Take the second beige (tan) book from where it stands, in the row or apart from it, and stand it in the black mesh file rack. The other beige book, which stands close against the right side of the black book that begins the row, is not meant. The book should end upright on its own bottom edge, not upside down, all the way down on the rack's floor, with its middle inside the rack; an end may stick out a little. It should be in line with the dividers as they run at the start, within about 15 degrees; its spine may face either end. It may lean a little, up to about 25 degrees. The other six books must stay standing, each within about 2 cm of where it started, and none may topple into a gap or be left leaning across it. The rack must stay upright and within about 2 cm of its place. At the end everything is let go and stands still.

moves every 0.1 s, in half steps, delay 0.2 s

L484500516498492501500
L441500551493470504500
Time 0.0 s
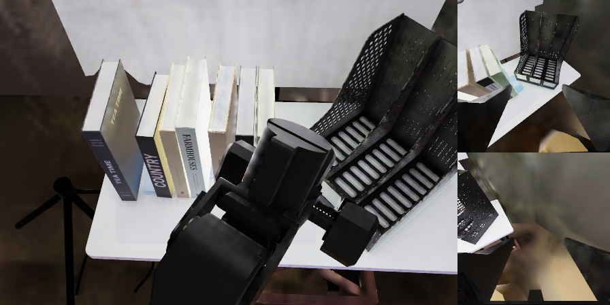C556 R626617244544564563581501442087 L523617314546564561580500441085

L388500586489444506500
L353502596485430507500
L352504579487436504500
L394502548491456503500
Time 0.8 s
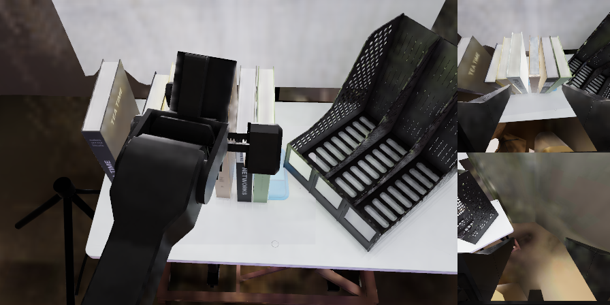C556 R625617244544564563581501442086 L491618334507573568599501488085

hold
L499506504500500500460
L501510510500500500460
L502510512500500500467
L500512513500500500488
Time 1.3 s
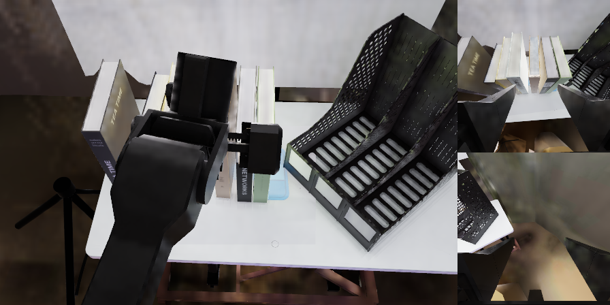C556 R625617244544564563581501442086 L491619335507573568599501489059

L499512509500500500507
L501510508
L501508508
L501508508
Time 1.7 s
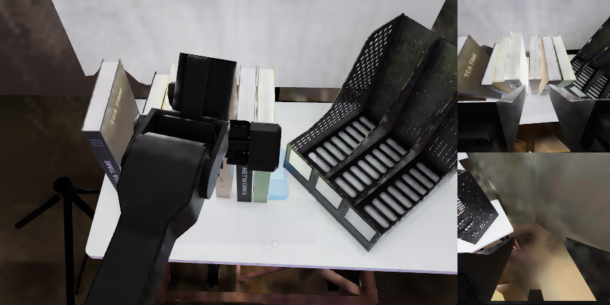C556 R625617244544564563581501442086 L491621337507573568599501489037

L500508506
L500508506
L500504506
L500506506
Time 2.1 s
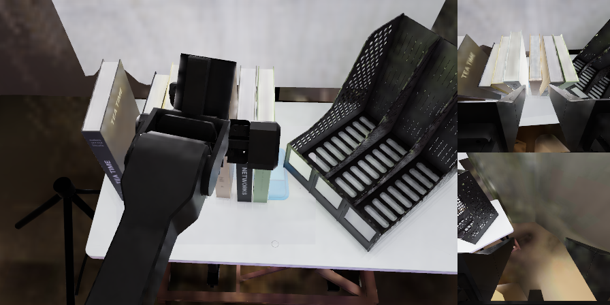C556 R625617244544564563581501442086 L491622339507573568599501489037

L501508508
L501508508
L500506506
L500506506
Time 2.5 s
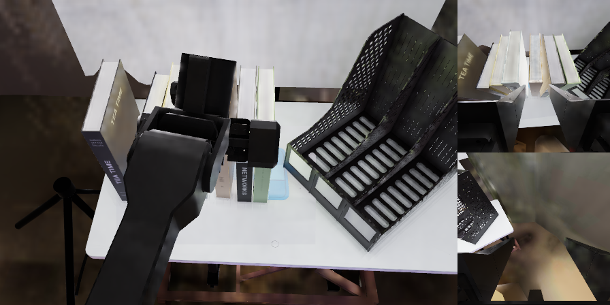C556 R625617244544564563581501442086 L491623340507573568599501489037

L500506506
L501506504
hold
hold
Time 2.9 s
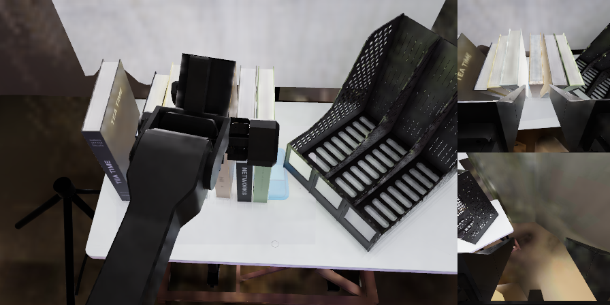C556 R625617244544564563581501442086 L491625341507573568599501489037

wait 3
L500506506
L498512513
L498514513
L500512513
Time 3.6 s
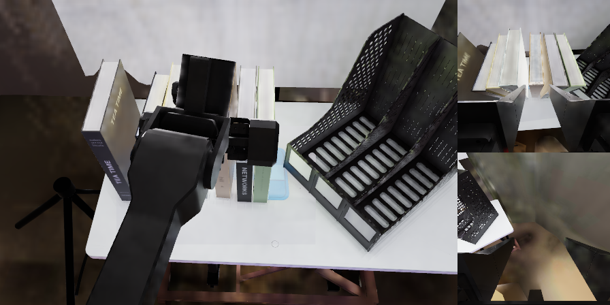C556 R625617244544564563581501442086 L491626342507573568599501489037

L502512512
L501512510
L501510508
L501508510
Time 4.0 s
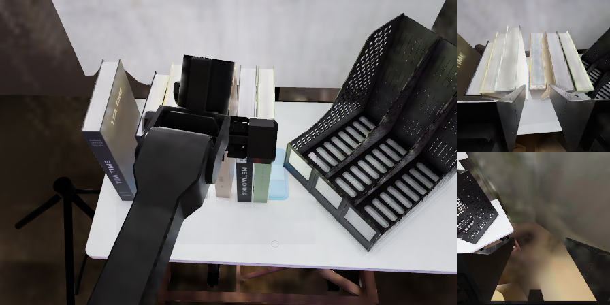C556 R626617244544564563581501442086 L491629345507573568599501489037

L501508508
L500508506
L500506506
L500506506
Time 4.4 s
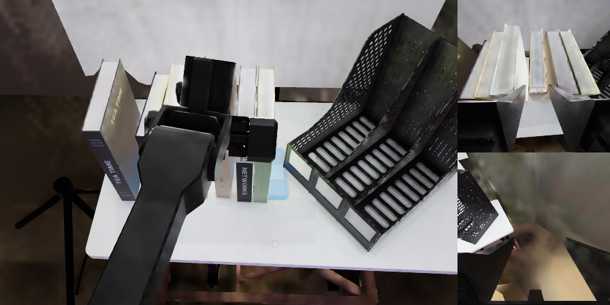C556 R626617244544564563581501442086 L491630346507573568599501489037

L500506506
L500506506
L500508506
L501506508
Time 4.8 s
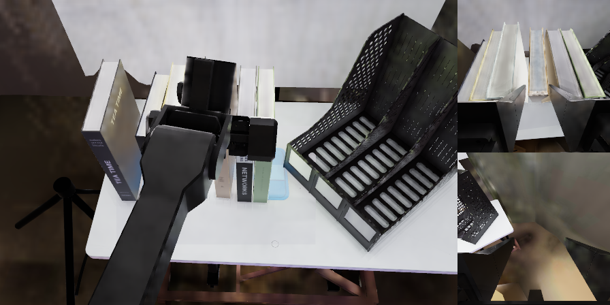C556 R626617244544564563581501442086 L491631348507573568599501489037

L500506506
L500506506
L500504506
L502504506
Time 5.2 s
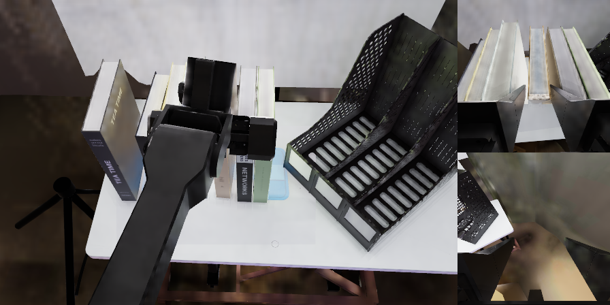C556 R625617244544564563581501442086 L491633349507573568599501489037

hold
hold
hold
hold
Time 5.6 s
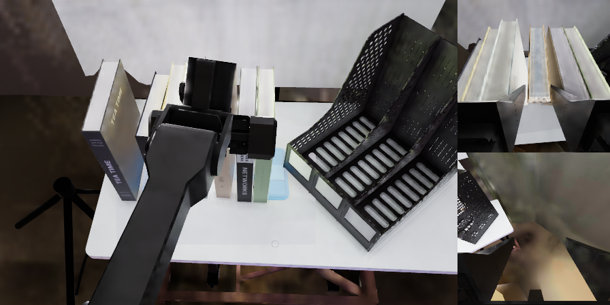C556 R625617244544564563581501442086 L492634350507573568599501489037

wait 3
L500500500500500500464
L500500500500500500464
L500498500500500500474
L500500500500500500474
L500498500500500500474
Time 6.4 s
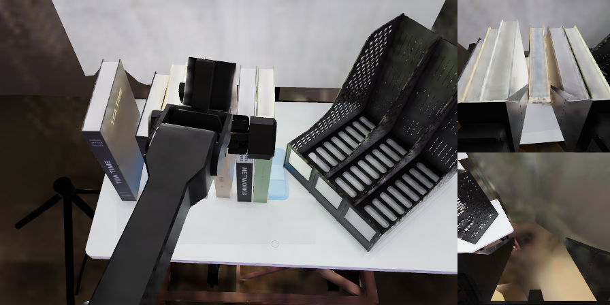C556 R625617244544564563581501442086 L491634350507573568599501489027

L499490492
L500478487
L498478488
L498486482
L496492476
L496496470
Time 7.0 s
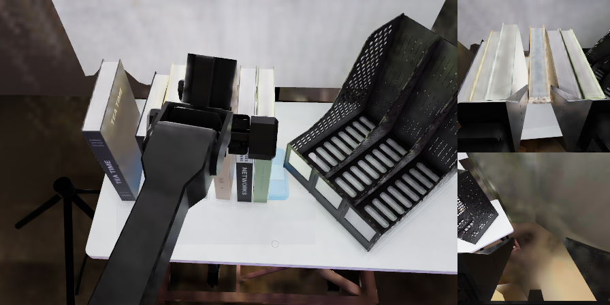C556 R626617244544564563581501442086 L491631347507573567599501488027

L496496470
L496494470
L495494472
L495496472
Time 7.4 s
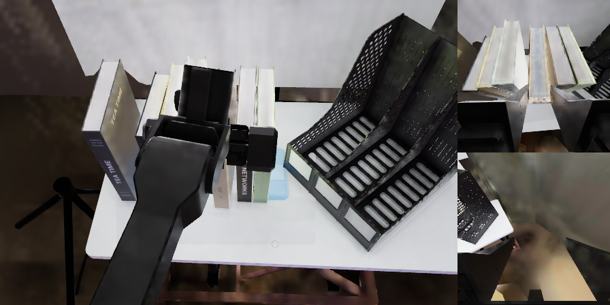C556 R626617244544564563581501442086 L491630342507573567599501488027

L495496472
L496496470
L496496470
L496498470
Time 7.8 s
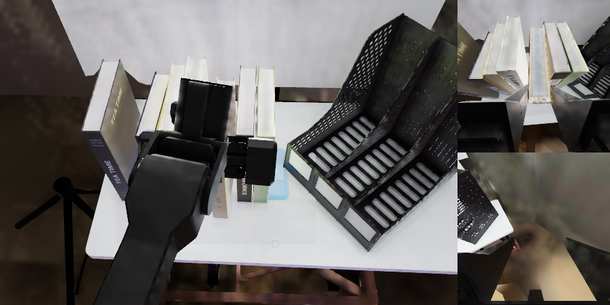C556 R626617244544564563581501442086 L490629336507573568599501488027

L496496470
L496496470
L495494472
L495496472
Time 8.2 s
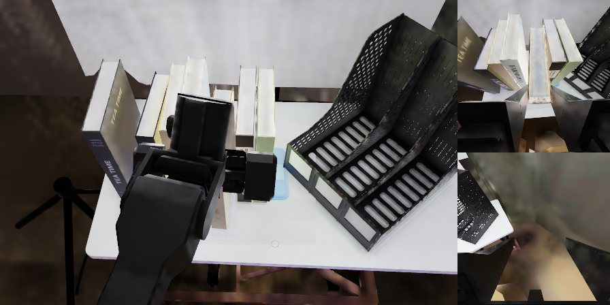C556 R626617244544564563581501442086 L490628330507573568599501488027

L497498472
L495496472
L496496470
L494494470
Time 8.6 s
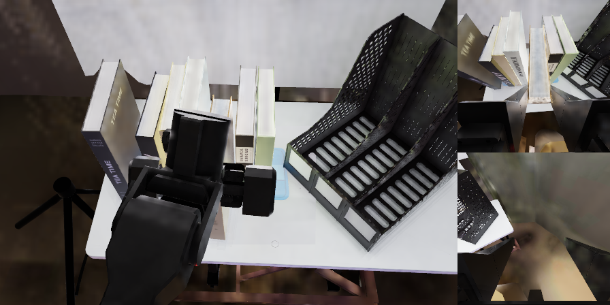C556 R626617244544564563581501442086 L489628324507573568599501488027

L496498470
L496496470
L496498470
L497496472
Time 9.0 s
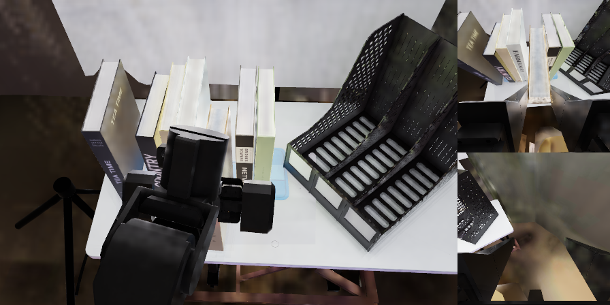C556 R626617244544564563581501442086 L488627318507573568599501488027

L495496472
L496498482
L497496484
L498498482
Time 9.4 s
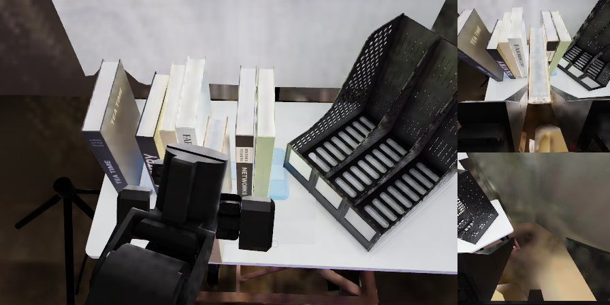C556 R626617244544564563581501442086 L487626313507573568599501488027

L497498480
L498498482
L497498484
L497498484
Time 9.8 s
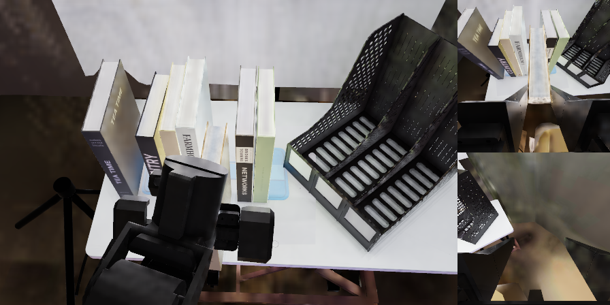C556 R626617244544564563581501442086 L487626309507573568599501488027

L497496486
L498498488
L498498488
L499498490
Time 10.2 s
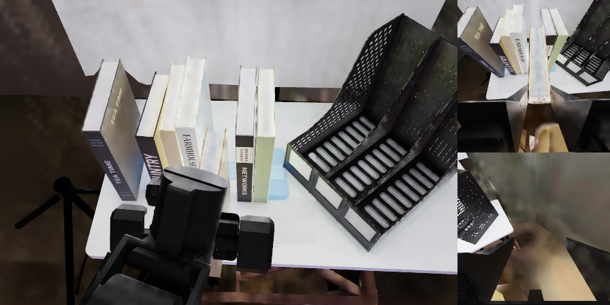C556 R626617244544564563581501442086 L487625306507573568599501488027

L497498491
L499498492
L497496492
L497498491
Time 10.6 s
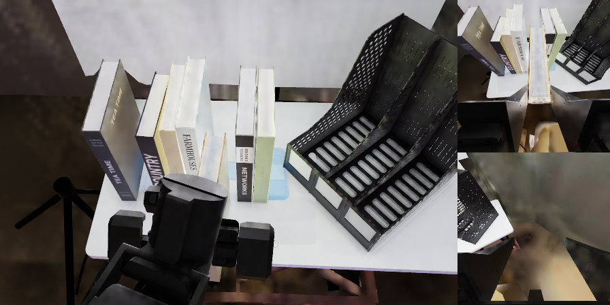C556 R626617244544564563581501442086 L486625304507573568599501488027

L497498491
L499498490
L499498492
L499500490
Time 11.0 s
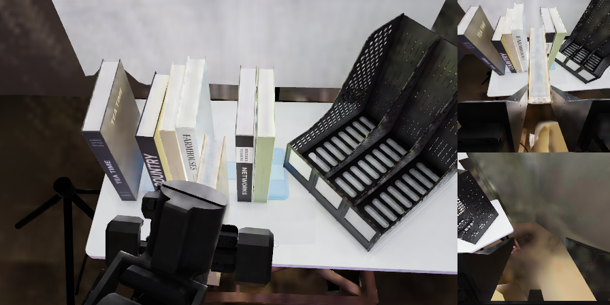C556 R626617244544564563581501442086 L486625302507573568599501488027

L497498492
L498500494
hold
hold
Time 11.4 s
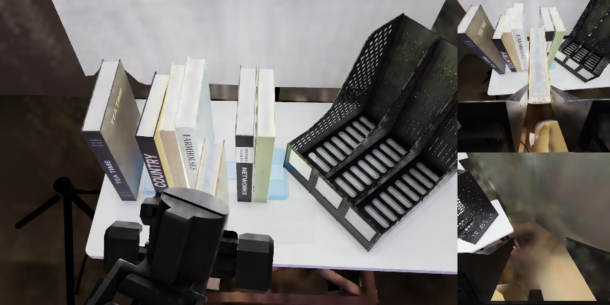C556 R626617244544564563581501442086 L486625301507573568599501488027

hold
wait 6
L504494501498506501490
L516484497496520499490
L530468494496536499490
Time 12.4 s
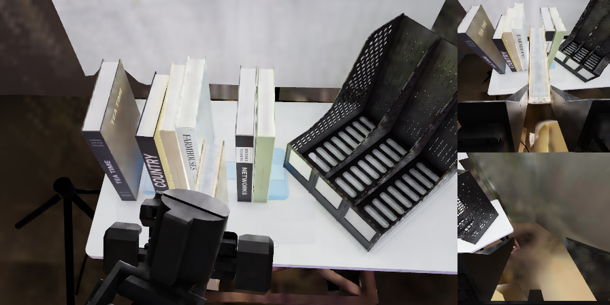C556 R626617244544564563581501442086 L486624301507573568599501488027

L545454489497552499490
L551444487501560497490
L549438483507560496490
L543438483511556494490
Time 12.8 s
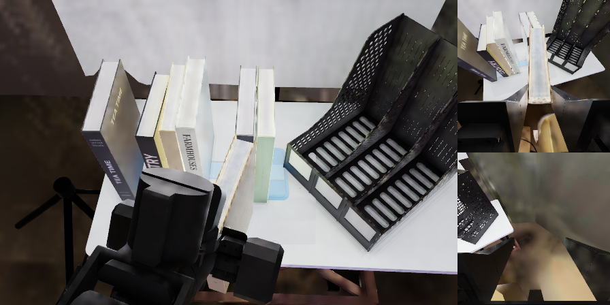C556 R626617244544564563581501442086 L492617299525574562593500462027

L535446486511546494490
L522466490507528496490
L511484494503512497490
L504498499
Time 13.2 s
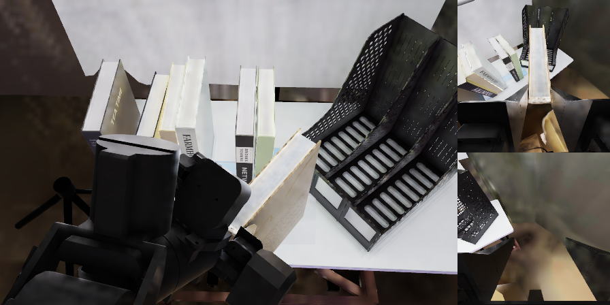C556 R626617244544564563581501442086 L500606297549569553574500433027

hold
hold
hold
hold
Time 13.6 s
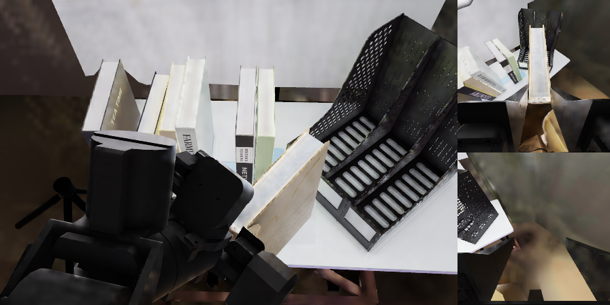C556 R625617244544564563581501442086 L501605296551569552572499431027

L504496507
L516486528
L531474555502504499490
L548468581503508497490
L569468597503510497490
L588476610503510497490
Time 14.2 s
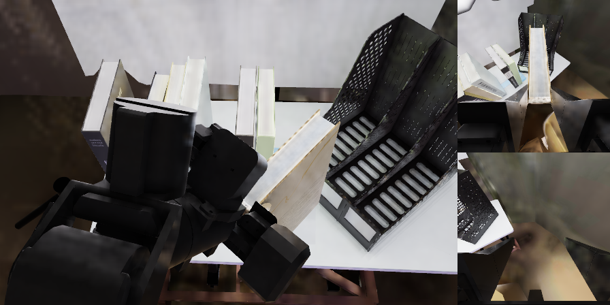C556 R626617244544564563581501442086 L506602306552568551570499429027

L601486614503508497490
L613498612505508496490
L618510602505510496490
L613520586503510495490
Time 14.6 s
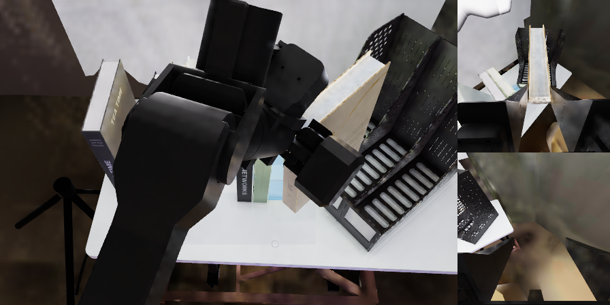C556 R626617244544564563581501442086 L523599326556566549566500425027

L599524570501506496490
L580522549503504497490
L547514528
L520504510
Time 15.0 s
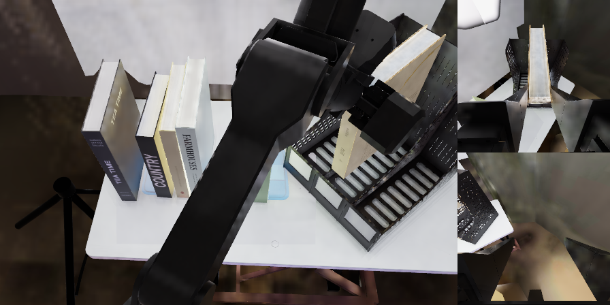C556 R626617244544564563581501442086 L545604342561564547562499421027

hold
hold
hold
hold
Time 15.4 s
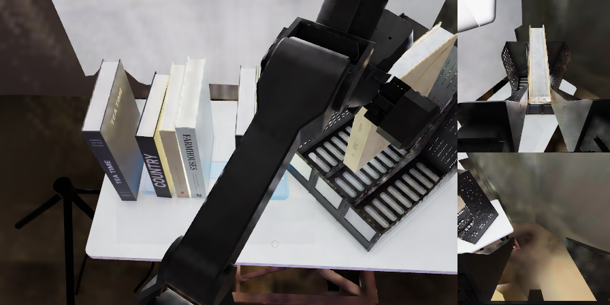C556 R626617244544564563581501442086 L550606344561563547561500421027

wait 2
L503512503498502501490
L506524504497502503490
L508530506496500506490
L509532508495500504490
L509528508497500503490
L507530508497500503490
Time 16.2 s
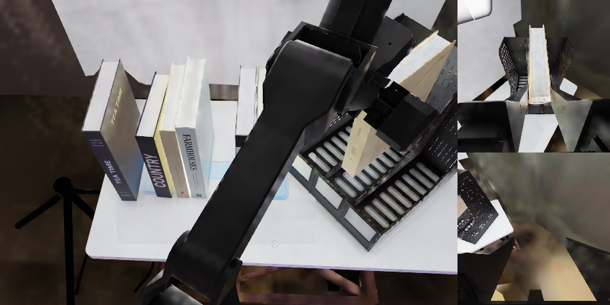C556 R626617244544564563581501442086 L551610345560566546561499421027

L508524504
L508524504497500505490
L508528506
L508530506497500505490
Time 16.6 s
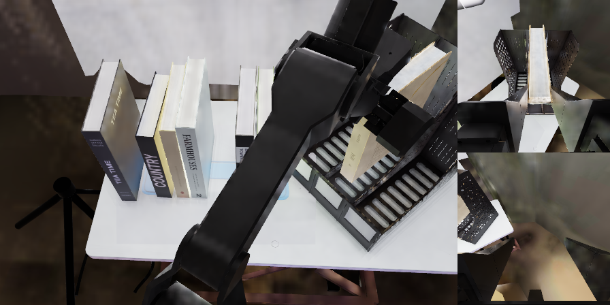C556 R626617244544564563581501442086 L552615346559568544561499421027

L508530506497500503490
L508526506497500503490
L508524506497500503490
L508526504497502505490
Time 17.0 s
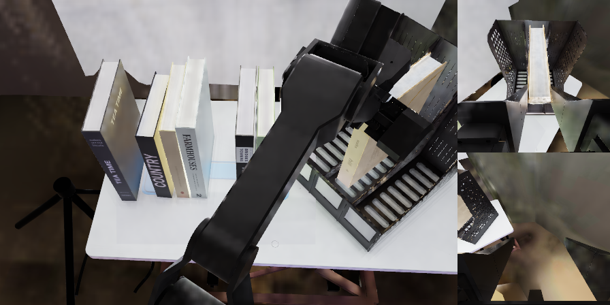C556 R626617244544564563581501442086 L554621347557570543561499421027

L504516505
L503514503
L503514501
L503518501498500501490
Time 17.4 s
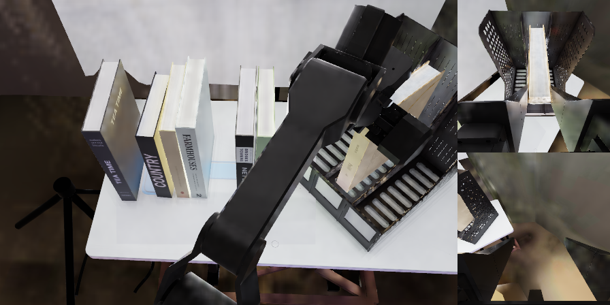C556 R626617244544564563581501442086 L555625348556572542561499420027

L501516502
L501516502
L503512501
L502510499501500502490
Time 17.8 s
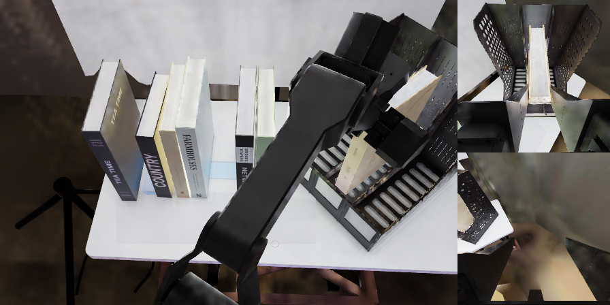C556 R626617244544564563581501442086 L555628348555572541561499420027

L502508499
L501512502
L501508502
L501512502
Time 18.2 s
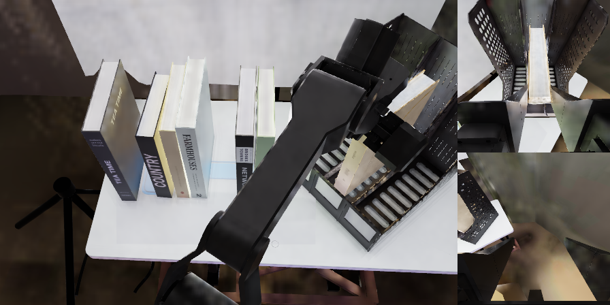C556 R626617244544564563581501442086 L555630348554573542561500421027

L502512499
L502508499
L501508502498500501490
L503508501
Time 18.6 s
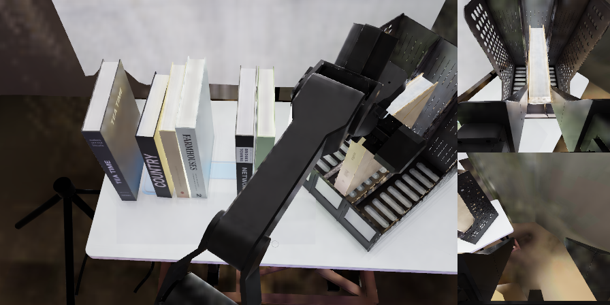C556 R626617244544564563581501442086 L556632348554573542561500421027

L500510500
L500508500
L500508500
L500506500
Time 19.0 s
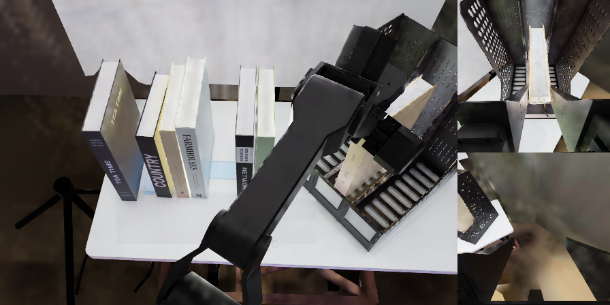C556 R626617244544564563581501442086 L556633349554573541561500421027

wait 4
L499506498
L501504497
hold
hold
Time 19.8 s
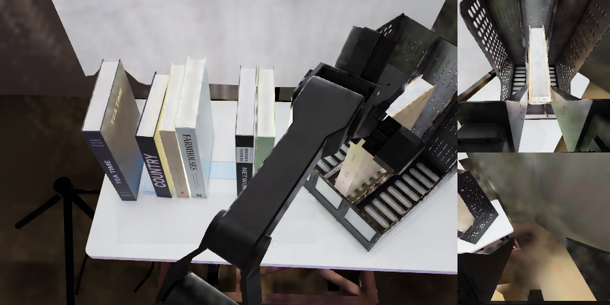C556 R626617244544564563581501442086 L556633349555573541561500421027

hold
L500502500500500500532
L501500502500500500532
L500500500500500500530
L500496500500500500509
L498496501
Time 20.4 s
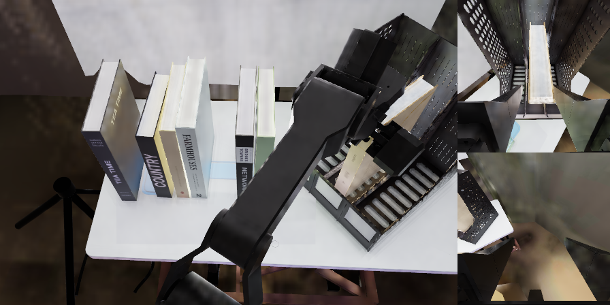C556 R626617244544564563581501442086 L556635348554574541561499420055

L502496499
hold
hold
hold
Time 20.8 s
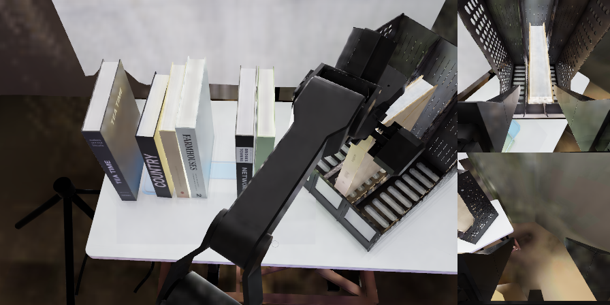C556 R626617244544564563581501442086 L556634348554574541561499421056

L492492496
L486484490
L483478487
L483476487
L483478487
L483478487
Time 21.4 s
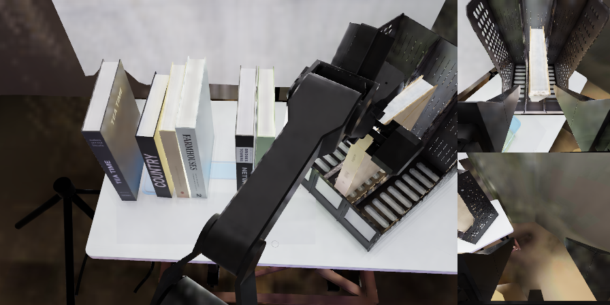C556 R626617244544564563581501442086 L554631347554574541561499421056

L483478487
L483478487
L483476487
L485476486
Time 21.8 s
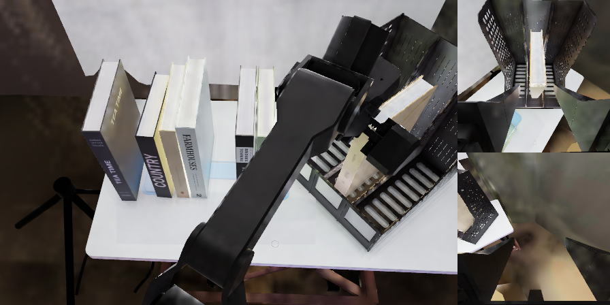C556 R626617244544564563581501442086 L550626344554574541561499421056

L483480487
L482478489
L484476489
L483476487
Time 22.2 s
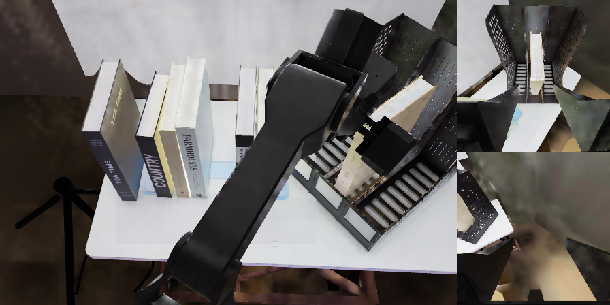C556 R626617244544564563581501442086 L547622342554574541561499421056

L483478487
L483478487
L491486492
L497496497
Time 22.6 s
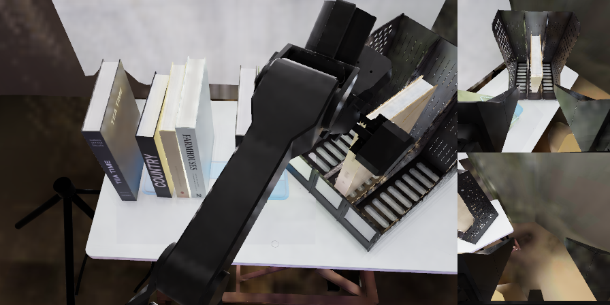C556 R626617244544564563581501442086 L543618339554574541561499421056

hold
hold
hold
hold
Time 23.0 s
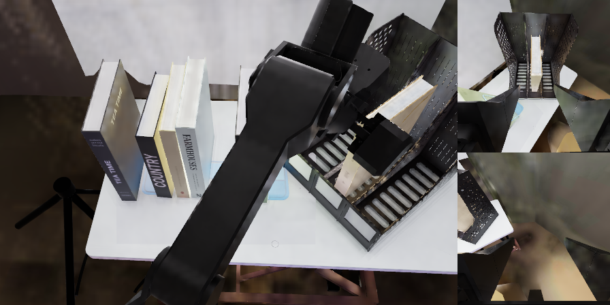C556 R626617244544564563581501442086 L543616339554574541561499421056

hold
hold
hold
hold
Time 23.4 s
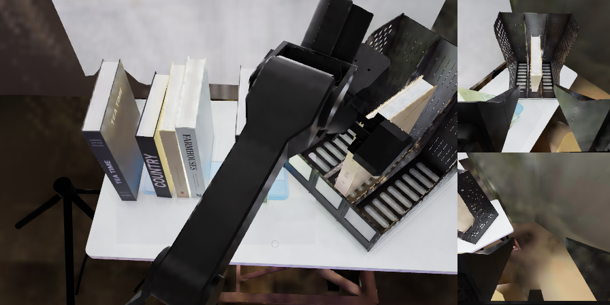C556 R626617244544564563581501442086 L543616339554574541561499421056

hold
hold
hold
hold
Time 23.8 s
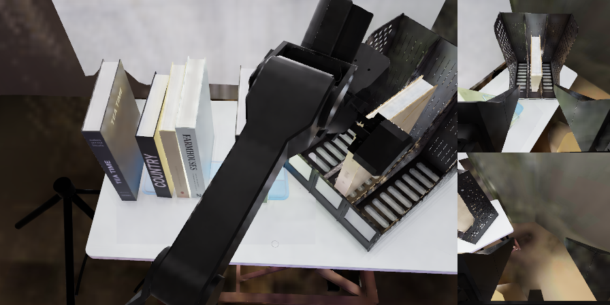C556 R626617244544564563581501442086 L543616339554573541561499421056

hold
hold
hold
hold
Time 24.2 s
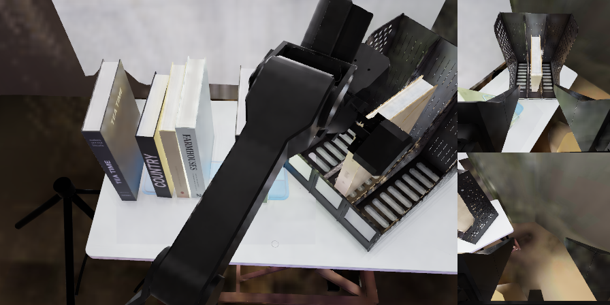C556 R626617244544564563581501442086 L543616339554573541561499421056

done
